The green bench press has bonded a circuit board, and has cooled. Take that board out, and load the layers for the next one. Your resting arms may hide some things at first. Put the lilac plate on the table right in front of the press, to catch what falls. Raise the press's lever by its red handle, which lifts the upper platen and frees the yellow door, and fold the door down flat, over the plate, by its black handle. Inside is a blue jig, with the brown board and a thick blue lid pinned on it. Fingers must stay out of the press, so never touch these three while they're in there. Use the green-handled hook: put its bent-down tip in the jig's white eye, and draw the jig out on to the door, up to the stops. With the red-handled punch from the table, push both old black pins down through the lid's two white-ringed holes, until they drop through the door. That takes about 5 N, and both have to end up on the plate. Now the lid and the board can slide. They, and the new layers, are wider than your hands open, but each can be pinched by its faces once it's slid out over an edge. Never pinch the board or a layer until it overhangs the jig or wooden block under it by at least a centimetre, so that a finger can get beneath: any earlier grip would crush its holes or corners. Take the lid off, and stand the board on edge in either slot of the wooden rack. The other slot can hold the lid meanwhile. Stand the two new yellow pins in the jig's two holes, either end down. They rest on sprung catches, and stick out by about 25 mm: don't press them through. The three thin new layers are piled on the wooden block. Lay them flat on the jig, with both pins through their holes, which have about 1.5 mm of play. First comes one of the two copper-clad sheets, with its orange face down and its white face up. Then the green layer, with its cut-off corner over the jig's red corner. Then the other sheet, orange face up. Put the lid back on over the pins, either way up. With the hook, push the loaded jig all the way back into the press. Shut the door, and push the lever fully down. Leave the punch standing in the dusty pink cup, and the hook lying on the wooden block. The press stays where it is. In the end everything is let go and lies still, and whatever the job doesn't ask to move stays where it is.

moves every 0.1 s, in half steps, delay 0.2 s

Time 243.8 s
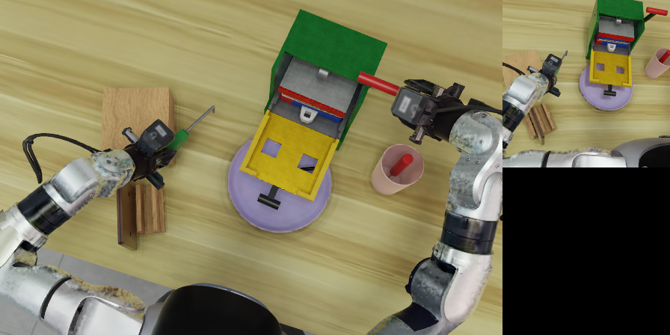C575 R554675327465569564467554423033e560662257 L464719320541578547428496569017e418673268

L448490527507492496490
L455490522507494496490
L457492516505494496490
L454494512505494496490
L464492513505496496490
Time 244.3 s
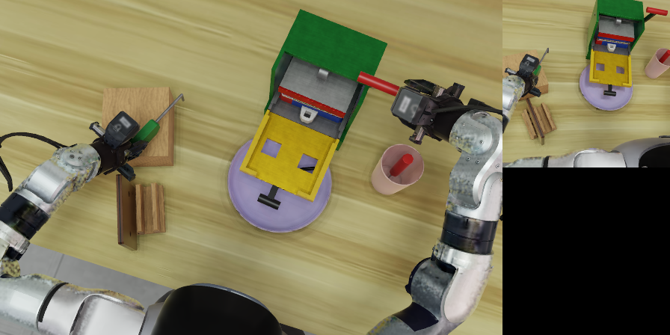C575 R554675327465569564467554423033e560662257 L451719324542575551423499564017e415669263

L473492513506498498490
L476494510504498499490
L476496505
L477494507
L479494506504498501490
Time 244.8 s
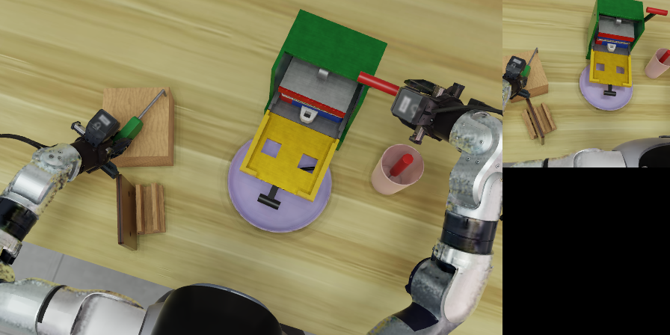C575 R554675327465569564467554423033e560662257 L444719325542573553421501561017e414668261

L479496506
L485496505
L491494505
L494496502
L494498502
